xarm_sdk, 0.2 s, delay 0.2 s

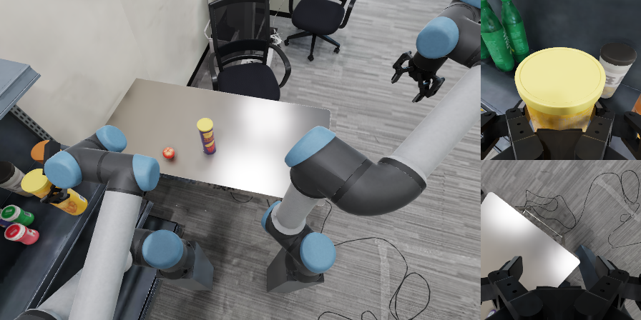R 452 -512 514, 0 0 -100, -88 -47 0, 85. L 127 562 425, -27 81 -52, 95 31 -1, 62. Camera -160 -2 1124, 49 1 -87, 2 -100 0
right.set_servo_cartesian([452.3, -512.5, 514.2, 179.9, 0.1, -61.8])
right.set_gripper_position(850)
left.set_servo_cartesian([126.7, 561.7, 424.8, -179.4, -58.9, 107.8])
left.set_gripper_position(619)

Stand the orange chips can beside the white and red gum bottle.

left.set_servo_cartesian([93.9, 636.3, 425.3, -179.9, -60.0, 100.2])
left.set_gripper_position(218)
